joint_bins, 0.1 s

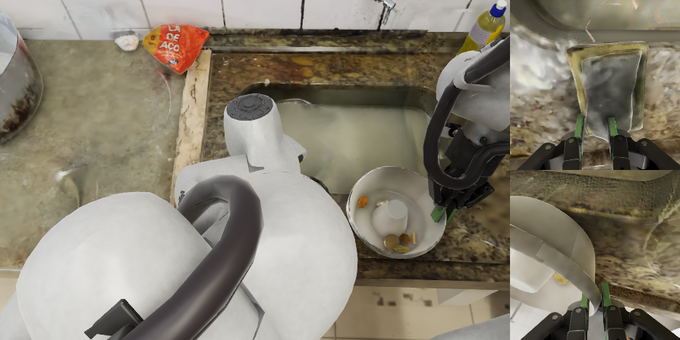R joints 1 12 -13 -142 12 120 -25, 311 -325 54, -50 26 -83, 0 -95 -30, 12. L joints 69 -34 -115 -146 -67 135 11, 299 13 14, -16 -8 -98, 3 -100 8, 24. Camera -20 11 875, 46 4 -89, 3 -100 -2

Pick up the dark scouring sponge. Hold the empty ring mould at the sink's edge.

128 129 128 128 128 128 128 116 124 130 133 127 132 127 125 131
